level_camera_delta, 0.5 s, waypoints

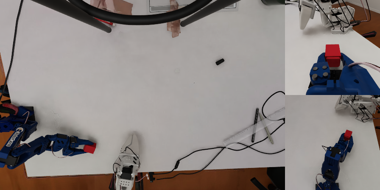R -210 721 -402, 82 41 -39, -44 3 -90, 29. Camera 758, 0 97 -26, 100 0 0

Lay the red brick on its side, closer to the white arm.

R495511481490508485471
